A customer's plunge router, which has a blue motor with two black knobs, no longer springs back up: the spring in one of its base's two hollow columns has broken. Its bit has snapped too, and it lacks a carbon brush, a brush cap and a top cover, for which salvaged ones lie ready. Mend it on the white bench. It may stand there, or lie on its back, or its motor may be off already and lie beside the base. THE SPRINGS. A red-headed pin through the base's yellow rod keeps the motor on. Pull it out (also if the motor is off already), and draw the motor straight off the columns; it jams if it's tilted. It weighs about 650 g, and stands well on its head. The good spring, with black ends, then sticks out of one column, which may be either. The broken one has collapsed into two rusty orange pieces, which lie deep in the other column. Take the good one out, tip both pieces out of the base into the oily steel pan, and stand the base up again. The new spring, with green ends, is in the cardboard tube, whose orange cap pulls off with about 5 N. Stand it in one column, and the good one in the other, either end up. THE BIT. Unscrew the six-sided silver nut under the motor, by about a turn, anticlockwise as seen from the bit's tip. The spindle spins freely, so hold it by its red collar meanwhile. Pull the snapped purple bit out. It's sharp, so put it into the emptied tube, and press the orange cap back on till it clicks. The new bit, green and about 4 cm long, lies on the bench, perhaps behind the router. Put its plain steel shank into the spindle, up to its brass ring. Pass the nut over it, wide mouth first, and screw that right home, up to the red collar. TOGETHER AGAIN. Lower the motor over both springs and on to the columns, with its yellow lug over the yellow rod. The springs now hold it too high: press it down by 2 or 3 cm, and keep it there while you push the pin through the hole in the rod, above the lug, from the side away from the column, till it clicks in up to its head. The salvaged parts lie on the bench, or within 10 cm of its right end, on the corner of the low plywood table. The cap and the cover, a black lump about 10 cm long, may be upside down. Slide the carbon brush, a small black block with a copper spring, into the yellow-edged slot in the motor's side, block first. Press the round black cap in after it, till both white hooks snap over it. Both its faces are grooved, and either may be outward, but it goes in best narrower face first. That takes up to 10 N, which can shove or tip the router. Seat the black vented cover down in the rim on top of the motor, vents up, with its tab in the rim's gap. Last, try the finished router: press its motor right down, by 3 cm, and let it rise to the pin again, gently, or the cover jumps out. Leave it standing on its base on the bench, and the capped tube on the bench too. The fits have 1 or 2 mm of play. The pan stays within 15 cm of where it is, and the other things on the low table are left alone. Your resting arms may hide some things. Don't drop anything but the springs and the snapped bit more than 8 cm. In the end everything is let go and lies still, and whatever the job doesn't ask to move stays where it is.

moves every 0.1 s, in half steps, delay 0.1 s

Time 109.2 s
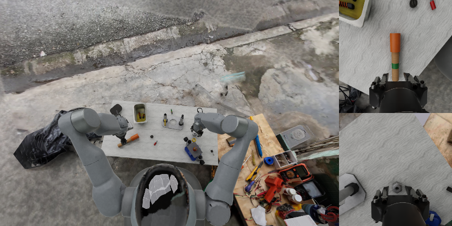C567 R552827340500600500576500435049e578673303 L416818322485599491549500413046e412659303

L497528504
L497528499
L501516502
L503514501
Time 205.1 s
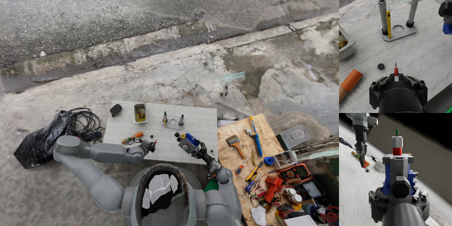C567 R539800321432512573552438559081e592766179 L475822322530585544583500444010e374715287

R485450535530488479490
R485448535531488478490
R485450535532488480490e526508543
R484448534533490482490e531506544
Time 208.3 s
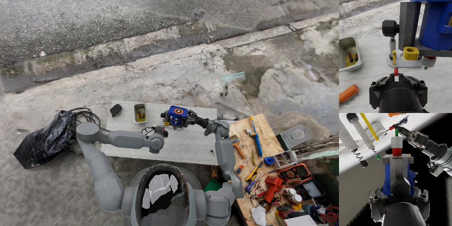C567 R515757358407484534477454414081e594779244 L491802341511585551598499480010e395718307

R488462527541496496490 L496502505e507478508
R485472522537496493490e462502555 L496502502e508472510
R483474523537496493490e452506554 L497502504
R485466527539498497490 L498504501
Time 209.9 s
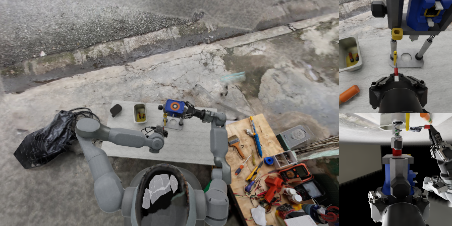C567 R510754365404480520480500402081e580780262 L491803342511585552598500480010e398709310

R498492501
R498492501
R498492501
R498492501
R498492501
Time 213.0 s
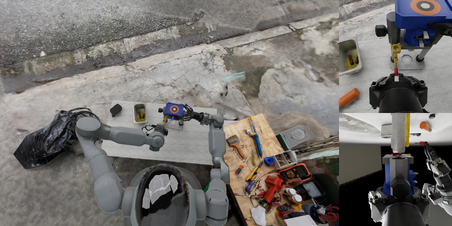C567 R509767366404480520480500402081e578781262 L491803345510585552598500480010e399706311

hold
hold
hold
R497504499
R497510499
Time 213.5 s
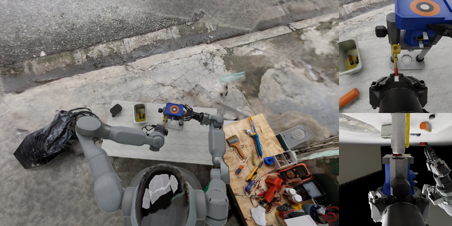C567 R509767366404480520480500402081e578781262 L491803345510585552598501480010e400705311

R497518499
R500522500
R500526500
R500526500
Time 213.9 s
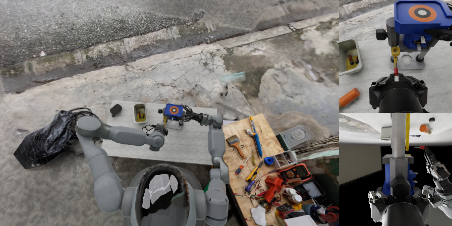C567 R509771366404480519480501402081e577781262 L491803345510585552598501480010e400705311

R500530500
R500530500
R499530503
R499524503
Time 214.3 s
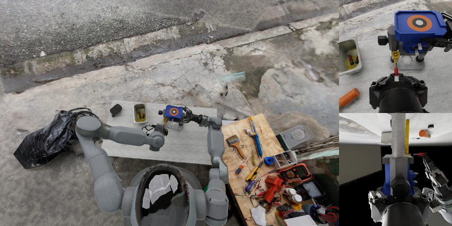C567 R509776365404480519480501402081e576781262 L491803345510585552598501480010e400705311

R499528503
R500526500
R500526500
R500526500
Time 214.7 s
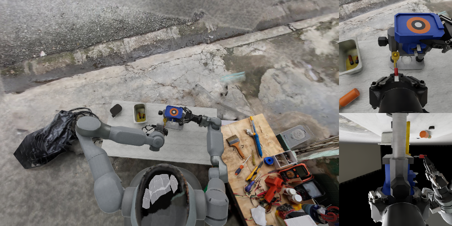C567 R509778366404479519480501402081e575781263 L491803345510585552598501480010e400705311

R500530500
R500528500
R500530500
R499526498
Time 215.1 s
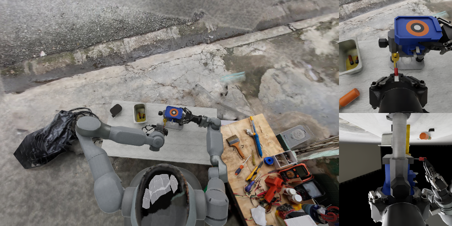C567 R509780366404479519480502402081e575781264 L491803345510585552598501480010e400705311

R499522498
R499518498
R500518500
R500518500
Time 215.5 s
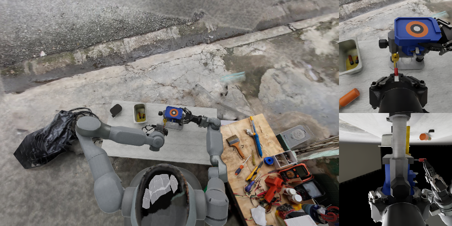C567 R509781366404479519480501402081e575781264 L491803345510585552598501480010e400705311

R500512500
R499510498
R499510498
R499510498
R501512497
R502512499
R502510499
R501510497
R499508498
R499508498
R502510499
R502510499
R501510497 L502500508
R501508497 L502498517
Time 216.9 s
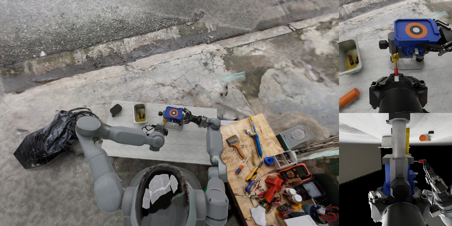C567 R509782366404479519480501402081e575781264 L491803345510585552598501480010e400705311

R501508497 L503496521
R501508497 L504496523
R502508499 L504498520
R502508499 L504498520
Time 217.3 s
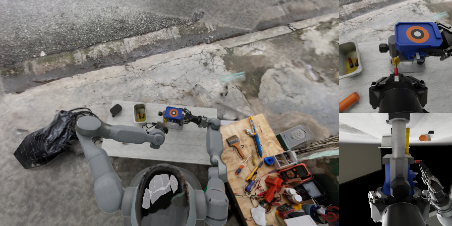C567 R509782366404479519480501402081e575781264 L491803349510585552598501480010e400705311

R502508499 L504498520
R500506500 L503498519
R500506500 L504498516
R502506499 L503498514
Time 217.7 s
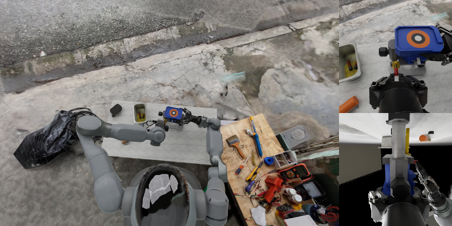C567 R509783366404480519480501402081e575781264 L492802352510585552598500479010e401704312

R502506499 L503498514
R502506499 L501498515
R502506499 L501498511e496508497
R500504500 L501498506e494508497
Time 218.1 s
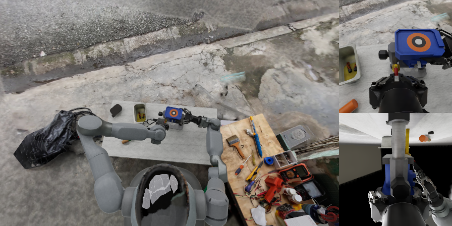C567 R509783366404480519480501402081e575781264 L493802354510585552598501479010e401704312

L500500504
L500498504
L500498504
L500498504
L500498504
L500498504
L500498504
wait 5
L499498503502500499515
L499498503502500499515
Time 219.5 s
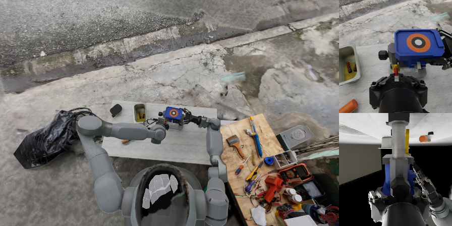C567 R509783366404480519480501402081e575781264 L493802355510585552598501479011e401706312

L499500503502500499512
hold
L500502496
L500502496
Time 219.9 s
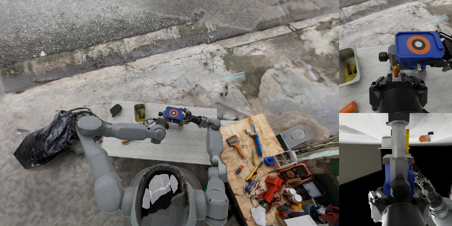C567 R509783366404480519480501402081e575781264 L493802356511584553598500479023e400705311

L499502494
R502498499 L494480476497504499500
R502494499 L488458457496508500500
R502492499 L491448450498510501500
R501490497 L493458467496522500509
R501490497 L491468484493534499509
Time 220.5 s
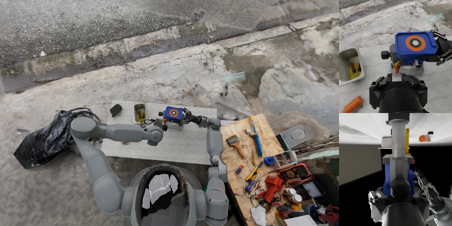C567 R509783366404480519480500402081e575781264 L491794349514585550596500473025e395701308

R502488499 L485470501494536501513e444486456
R502486499 L487474501494538501508e453488460
R502486499 L491474509495536498511
R502486499502500504490 L490474515497534499508
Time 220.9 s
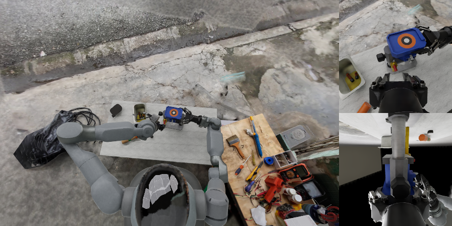C567 R509781366404481519480500402081e576781263 L489788349527587540585498447039e385697300

R500488500502500504517 L493476515499534498512
R500492500501500502517 L494474519498536496508e488454479
R518470495499502498512 L497476520498532496511e503430489
R536446487495506496500 L490480524501526497508
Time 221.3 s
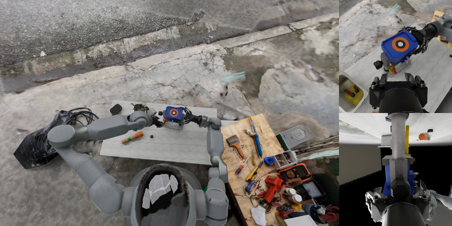C567 R510780365404481519480499402093e576781262 L489783352539587530567495426052e381692295

R539440488500506496500 L494490515501522497505
R546468479497508490493 L495488516501522497508e511464499
R556494474489514483493 L500484516501528497507e517460502
R552502474491512484495 L497486520501522497505
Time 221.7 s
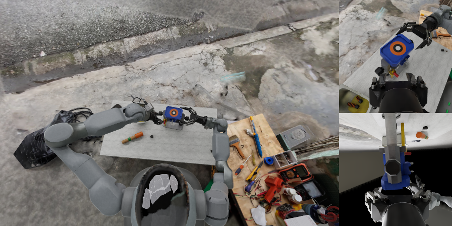C567 R518775362404489526475494403092e584781254 L489779355547585523551494414061e382684294

R550498470493510483491 L499488519501520497508
R556500469488514482493 L503486519500526496507e526466511
R551500472491512484495 L503486519500522496505e531458510
R547500470494512485492 L496490523504520498508
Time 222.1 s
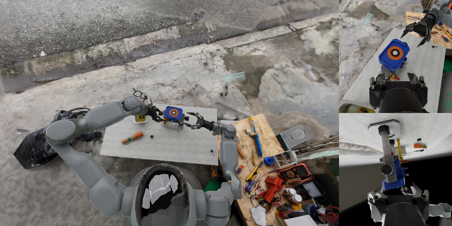C567 R529779356406505535465489407083e594780241 L490776359553583514535493406070e386678296

R550506466490516482492e551474431 L502490520503526496507
R547506465491514484494e551470435 L503490519502522495505
R543504463491512484491 L503492521502520495508
R546510459490514485493 L504494516502524495507e529494520
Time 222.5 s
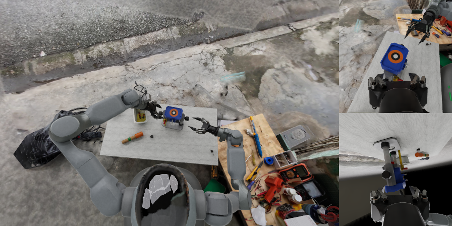C567 R539783350412519543454486412075e602776228 L491773362558581506518494402078e390676299

R544508460492514486495 L506494519502522495500e529496520
R541510459492514486492 L504498520503520496507
R540514456492516486493e534456429 L510502518503522494507
R540516453492516486495e535448426 L514502517504522491505
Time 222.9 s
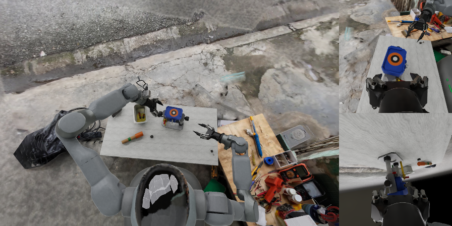C567 R548789342420533551443484420066e607770214 L492772365562579496500495400087e396676303

R541518450491514484491 L514506517504522491508
R540514453491514484492 L518508515504522491507
R540516453492516486495 L520510516504522491505
R521502472498510492500e512466459 L511508512502512495500
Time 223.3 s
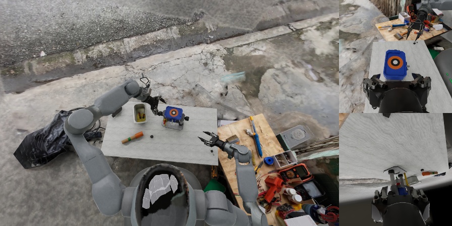C567 R558796331431546556432485428056e611762200 L496773368566575488483499402096e401680308

R521504472496510493493e513460461 L502504508e500516504
R532514462493512488493 Le493508499
R539520454491516487494
R520504473496510493500
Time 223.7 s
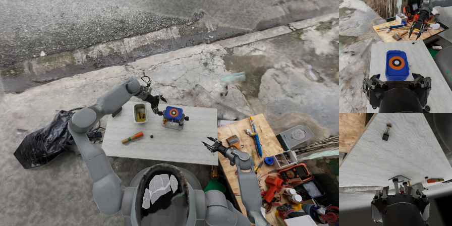C567 R565801324441555558425487436050e612754190 L497774370566574486479500402096e402683309

R520504473498510492492e504462466
R533514464494514489493e506450456
R536522453491514487495
R521506475496510493500
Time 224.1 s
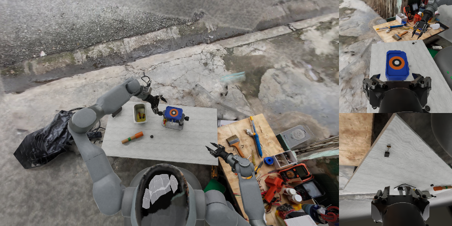C567 R572806316451563560418490444043e612747181 L497774370566574486479500402096e402683309

R520506473496510493493e498468471
R533516464493514488493e500454466
R533518457491514487495
R520506473496510493500
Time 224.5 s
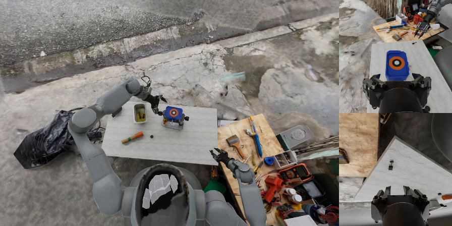C567 R579811308463571560413495452037e611740175 L497774370566574486479500402096e402683309

R514504481497508495492e499472482
R516506480497510495493e506464485
R513506482497506495495
R508502486498506496500
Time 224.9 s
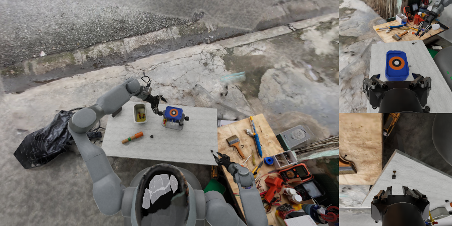C567 R584814303471575559409498458030e610735171 L497774369566574486479500402096e402683309

R509500491498506496500
R504498491e506478494
R503498494502504499500e511474499
R503498496501502497500
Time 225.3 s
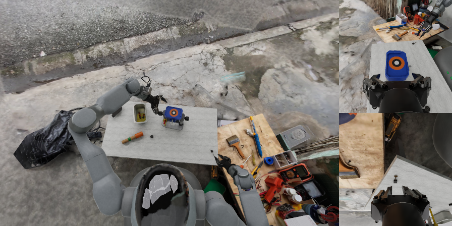C567 R586816300475577559408500461030e610732169 L497774369566574486479500402096e402683309

R499496498499502498500
R501496497
R501496497500502500500
R500496500e507484501
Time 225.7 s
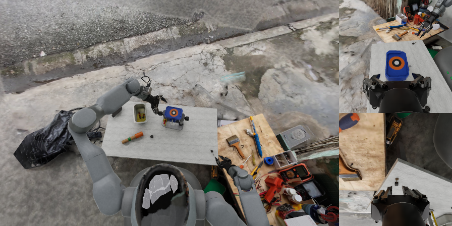C567 R587817299477578558407501462030e611730169 L497774369566574486479500402096e402683309

R497494504e508486502
R495492503
R496492505
R494492506
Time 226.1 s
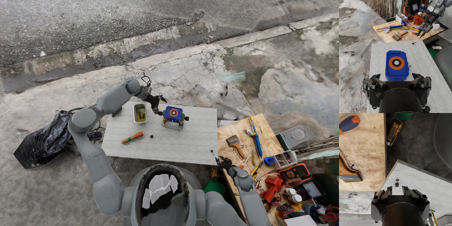C567 R588817298478579557407501463030e612728169 L497774369566574486479500402096e402683309

R494492506
R494492506
R494492506
R494492506
R496494505
R499496503
R499496503
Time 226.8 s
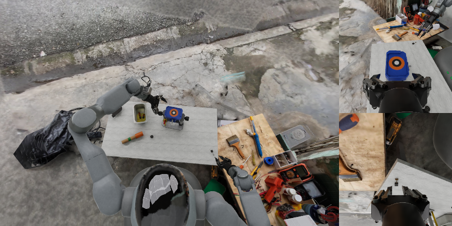C567 R587817298477578558407501463030e612728169 L497774369566574486479500402096e402684309

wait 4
R495520512500504500500 L512514493504500498500
R492534518 L524528489505500497500
R487532509e523500526 L519526485
R493528508e526492527 L518520490502502499500
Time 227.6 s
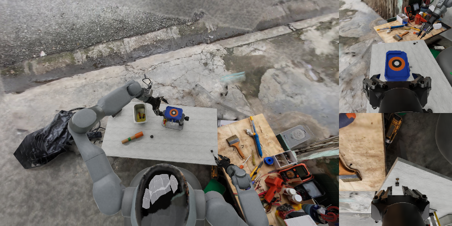C567 R586820301479578559406501465030e613731171 L499777368567573488480502402096e402685310

R495530507 L519516497
R497528506 L517516493
R496518502500500500500 L511508496
R496514502 L511506499
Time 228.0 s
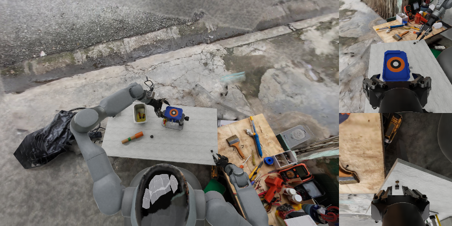C567 R585824303478578559406501465030e616731176 L502781367568573488480502402096e403686311

R497514504e516490516 L512508500
R499514503e518488520 L511508499
R497516499 L508506502
R497516499 L508506502
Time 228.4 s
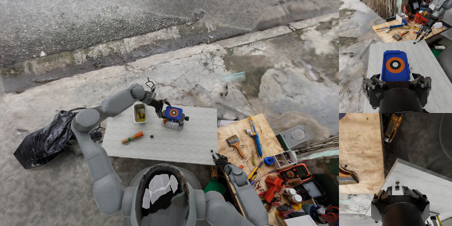C567 R585826304479578559406501465030e618730178 L504782367567573488480502402096e404687311

R497514504 L510506501e499512503
R499510503 L506504503e498510501
R500506500 L503500505
L500498504
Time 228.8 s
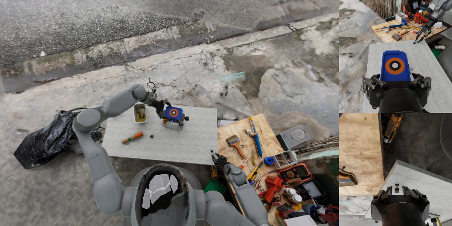C567 R584828305479578559406501465030e619731179 L505784366567573487479502402096e404688312

R502502499500500500471 L500498504503500501460
R502502499500500500471 L500498504503500501460
R500502500500500500482 L501498502502500499460
R500502500500500500489 L500500500500500500460
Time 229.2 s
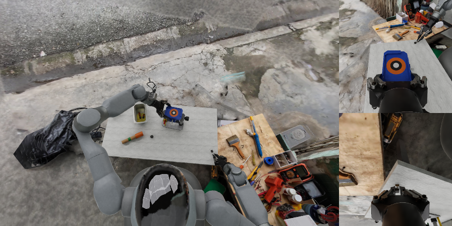C567 R585828305479578559406501465013e619731180 L505784367567573488479503402081e404688312

R500502500500500500489 L500500500500500500460
R502502499500500500489 L500498500500500500460
hold
hold
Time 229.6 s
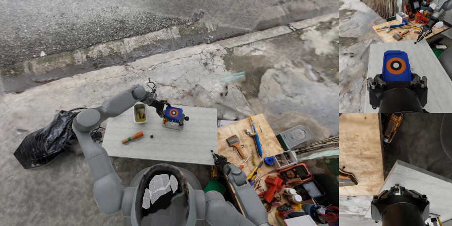C567 R585829305478577559406501465013e619731179 L505784367568573488480503402081e404688312

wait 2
R496468500496500497490
R491434500495500498490
R459412520485496493490e545458553
R436416528473494488490e578456621
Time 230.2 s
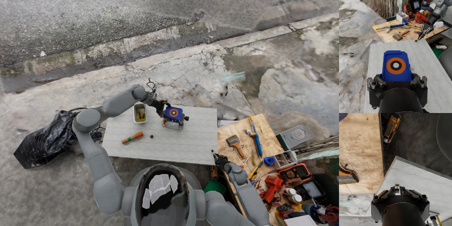C567 R584822304480581555406500467013e621728183 L505784367567573488480503402081e404688312

R413412541473486485490
R411420537473488485490
R421442527481494486490e547306748
R437456518487498484490e504310724
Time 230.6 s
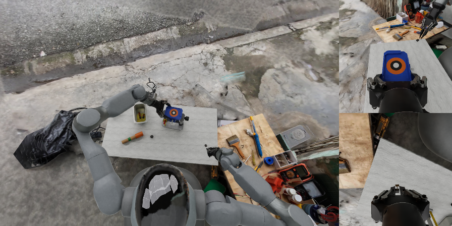C567 R568807312484590539406498466013e635712214 L505784367567573488480503402081e404688312

R435464519491498487490e470358687
R458478514495498491490
R453482519504504495490
R441484521508512498490
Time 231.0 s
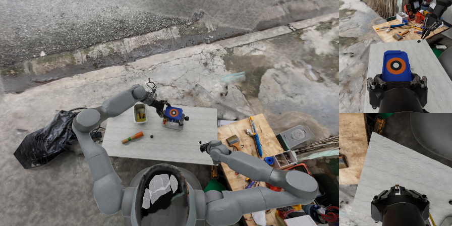C567 R558801316491593535405502469013e632687247 L505784367567573488480503402081e404688312

R427482522508510498490
R449486514504504500490
R447488515507506501490e468500566
R439488522512514500490
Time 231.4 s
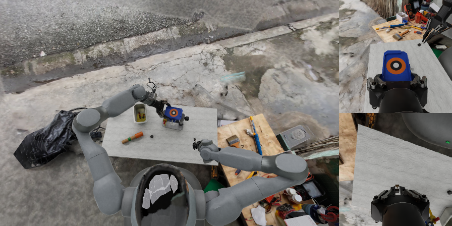C567 R547798320495591540403504478013e625682264 L505784367567573488480503402081e404688312

R423486522512514500490
R443490513509506500490
R444490515509506500490
R439488522512514500490
